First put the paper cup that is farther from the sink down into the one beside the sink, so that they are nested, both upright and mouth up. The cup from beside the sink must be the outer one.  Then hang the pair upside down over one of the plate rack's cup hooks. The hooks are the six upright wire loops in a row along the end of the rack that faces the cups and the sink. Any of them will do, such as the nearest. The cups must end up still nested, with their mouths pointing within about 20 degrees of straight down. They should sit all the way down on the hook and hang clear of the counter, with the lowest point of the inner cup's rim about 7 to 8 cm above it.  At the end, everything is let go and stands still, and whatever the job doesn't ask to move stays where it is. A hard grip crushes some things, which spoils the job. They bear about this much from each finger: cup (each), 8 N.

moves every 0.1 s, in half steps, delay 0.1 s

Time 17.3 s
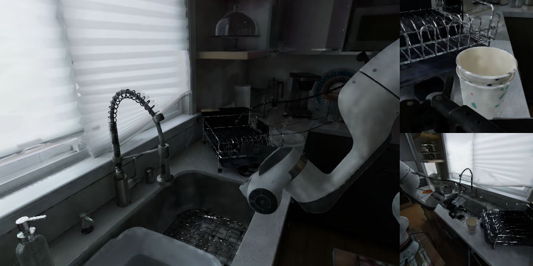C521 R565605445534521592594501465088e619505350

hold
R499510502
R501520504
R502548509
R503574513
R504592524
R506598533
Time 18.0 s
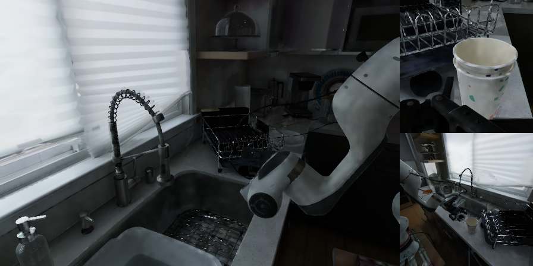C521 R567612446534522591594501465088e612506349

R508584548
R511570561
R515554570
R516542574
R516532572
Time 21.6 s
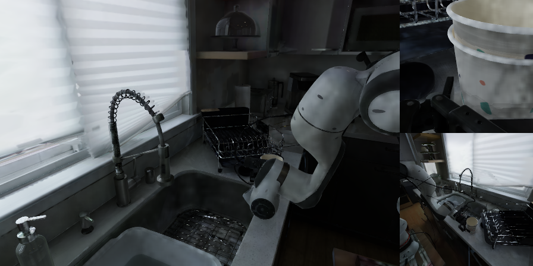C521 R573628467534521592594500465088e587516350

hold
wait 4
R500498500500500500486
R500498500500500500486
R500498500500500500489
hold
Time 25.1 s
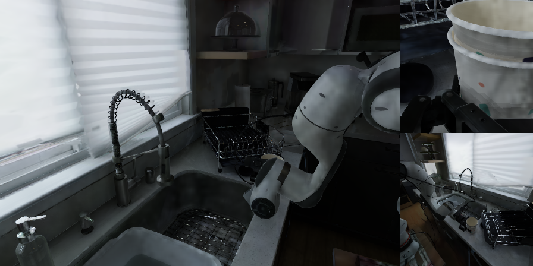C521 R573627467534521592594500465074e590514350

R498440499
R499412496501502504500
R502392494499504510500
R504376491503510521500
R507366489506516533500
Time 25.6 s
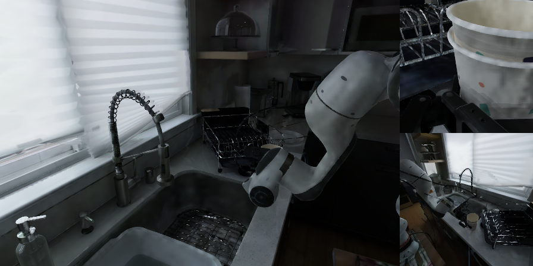C521 R572611468536518592593503463074e602510351

R510372492511526551500
R512382495514534566500
R514400504518544581500
R509414513526550592500
R508430525530556597500
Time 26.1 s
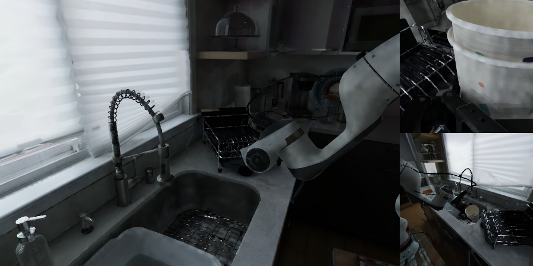C521 R576590470545525586575542448074e624505353

R506442533534560600500
R510456548536562600500
R513466561538564601500
R515478578539562603500
R513486592539562601500
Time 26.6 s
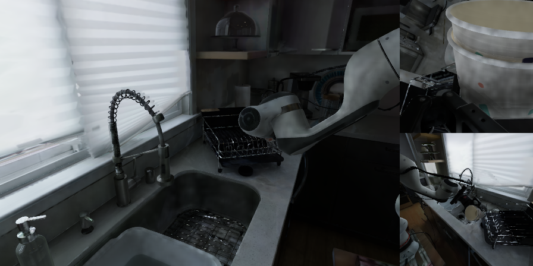C521 R582582477554542573513581443074e626505354

R513490599540562598500
R510490602539562595500
R506490603539560589500
R504490604540558585500
R502492604537554578500
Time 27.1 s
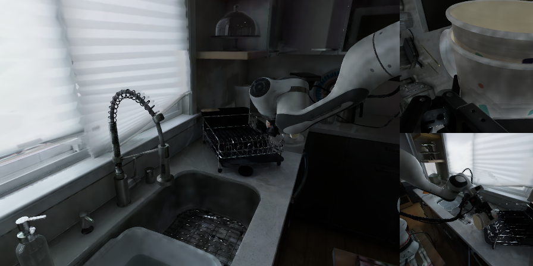C521 R589582493547562563443575467074e620506356

R502494604537552572500
R499500591536544561500
R495506581536538551500e423524527
R489516557534526536500e441518522
R484524539532518527500
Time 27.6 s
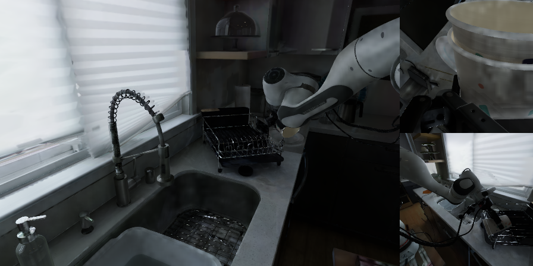C521 R594583506537568564413549498074e612508358

R480526520534510519500
R480524505536504514500
R483516493541502511500
R483506485543500511500
R481498476543498516500
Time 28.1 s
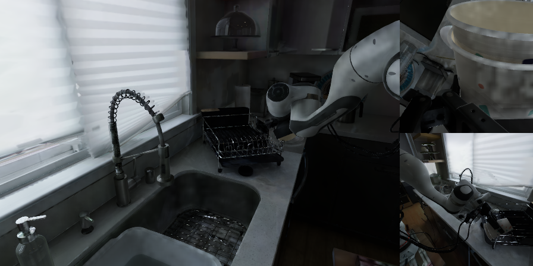C521 R595587507536554576410543512074e612508358

R480492472545498518500
R485488471541498519500
R484486473535500517500
R485488478527500515500
R486488484520500511500
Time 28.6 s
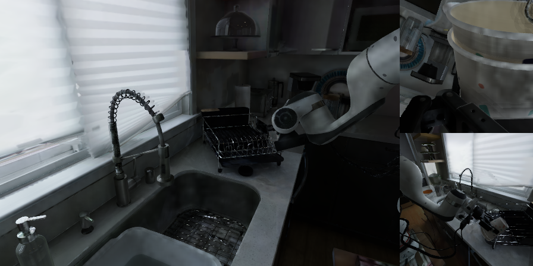C521 R595587503532536588408533520074e621506357

R486488490513500507500
R487488495509500504500
R486488498505500503500
R485490500
R487490501
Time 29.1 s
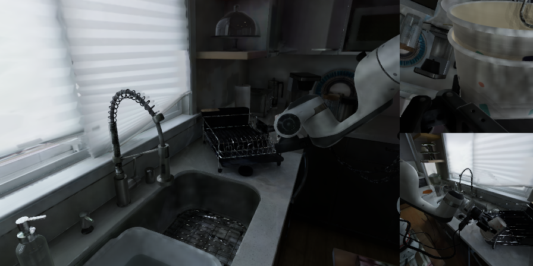C521 R595587501531534589407529521074e626506357

R489490501
R491492502
R495494503
R499496502
R501496502
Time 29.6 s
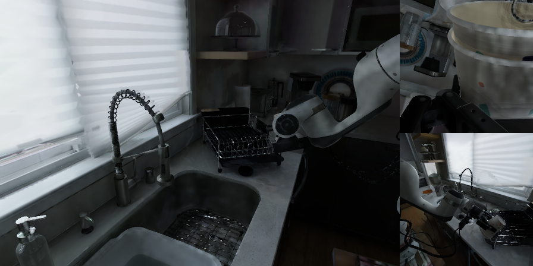C521 R593586501531533589407528522074e626506357

R501496502
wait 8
R501502498504500499500
R501502496506500500500
R503502488514500504500
R503508482517500505500
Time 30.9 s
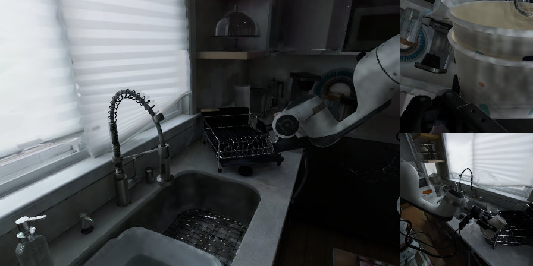C521 R593584502530529591407528523074e627506357

R504510478515500506500
R504512476517502507500
R507512475518502509500
R506512477517502507500
R507514475519500507500
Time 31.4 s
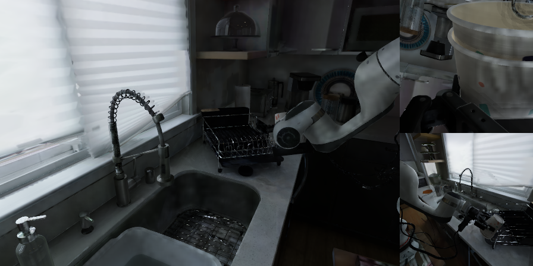C521 R593584499530518594406522526074e628506357

R507512475519500507500
R507514475517500507500
R507516475517500507500
R507516475519500505500
R508516477519502505500
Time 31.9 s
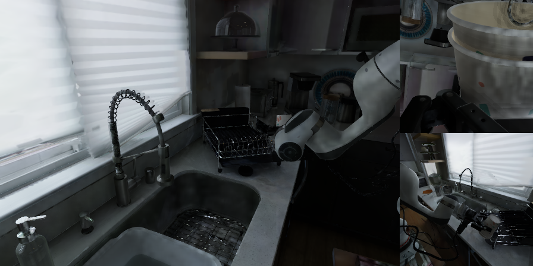C521 R594584496529507595405514528074e627506356

R506518477519502505500
R504518478520500503500
R501518482520500501500
R501520482521500499500
R502522484521500499500
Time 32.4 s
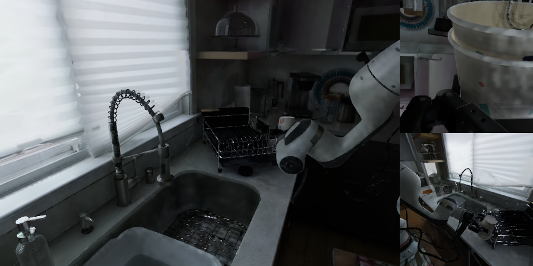C521 R594585492529498596405506530074e623506356

R502520486517500498500
R501522488515500498500
R501524490515502498500
R503524490513502497500
R504526491513504497500
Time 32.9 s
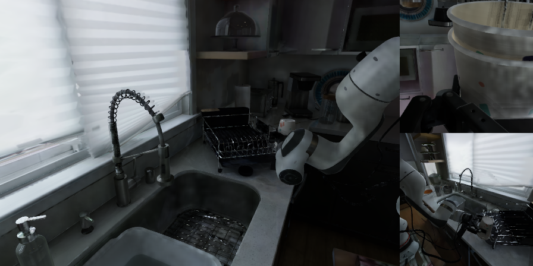C521 R593588491528490595404502528074e612507355

R508528492511504497500
R510528492509506498500e429520502
R510530494507506498500e438520507
R511532497504506499500
R511530499
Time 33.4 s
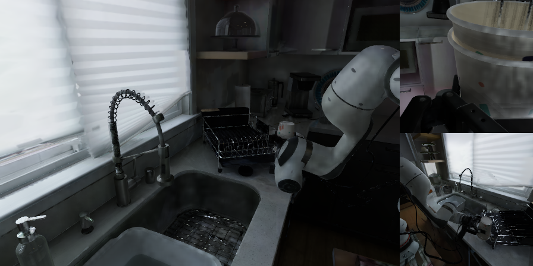C521 R593590490528484595404501528074e603509355

R513526499502506499500
R513522499502506499500
R514518502502506499500e471512509
R514516502501506498500e477510508
R514514502500508500500
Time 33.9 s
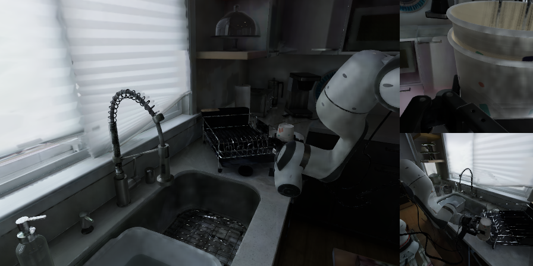C521 R592592489527483595404500528074e600511356

R516512502500506500500
R514512502500506500500
R512512501
R508510500
R504506501
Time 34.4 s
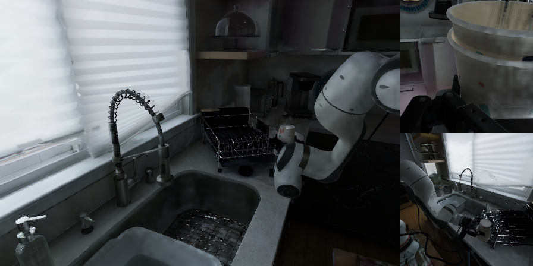C521 R594594489529483594405500530074e599511356

hold
hold
hold
hold
hold
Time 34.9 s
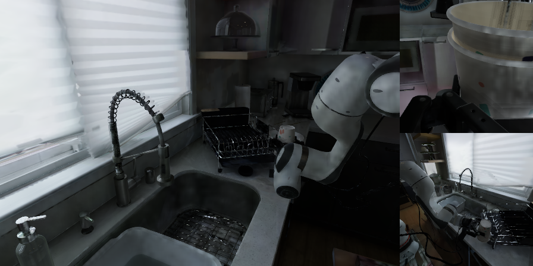C521 R594594490530483594405501530074e597512356

R501500498500500500514
R501500498500500500514
R501500498500500500511
hold
hold
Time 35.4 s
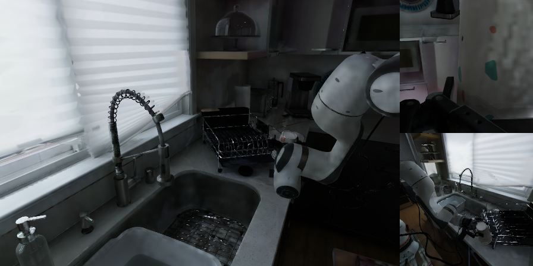C521 R594594490530483594405501530088e598512356

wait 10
R499498496
R498498491
R494494476e538486498
R489490462e553480495
R486490445491502504500
R486488434480502505500
R485490424460502510500
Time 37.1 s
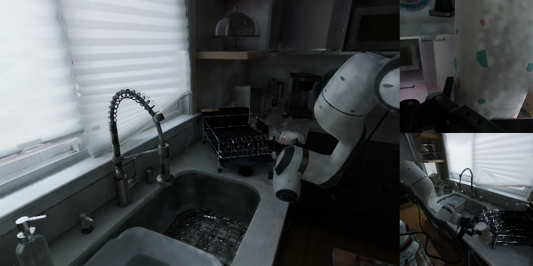C521 R591594484529484594405500530088e606510355

R485494415444502516500
R483500409430500523500
R479502406423498525500
R482500419434494522500
R484500436447492519500
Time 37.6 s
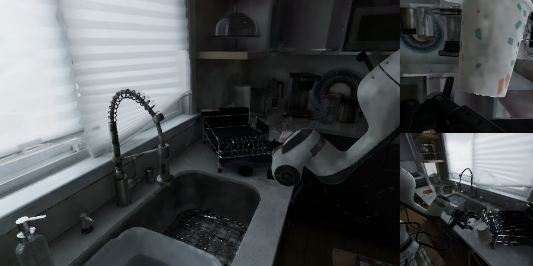C521 R588593471533520592406500534088e635506352

R492504459466492512500
R496508476480492505500
R495508486489494501500
R496510493492496498500
R495508497492496498500
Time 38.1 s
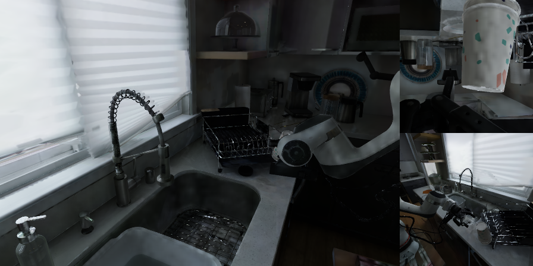C521 R587593466530533590405499532088e651508350

R494506498494496498500
R496504499
hold
hold
hold
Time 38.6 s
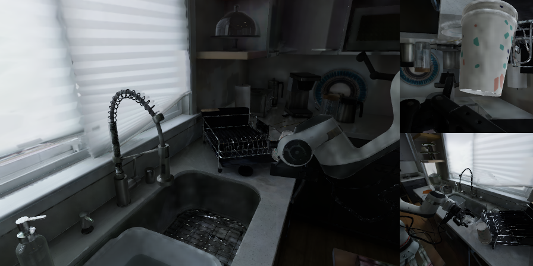C521 R586594466528535589405500530088e652508349

hold
hold
hold
hold
hold
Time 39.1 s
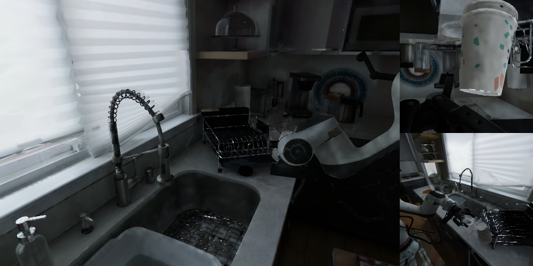C521 R587594466528535589405500530088e652508349

hold
hold
hold
hold
hold
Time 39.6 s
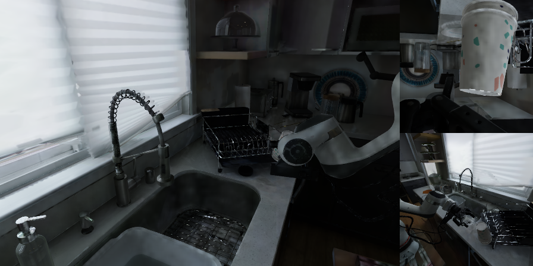C521 R587594466528535589405500530088e652508349

hold
hold
hold
hold
hold
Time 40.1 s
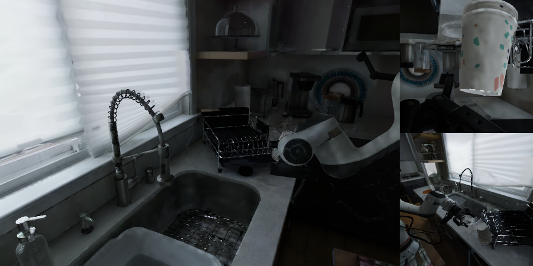C521 R587594466528535589405500530088e652508349

done
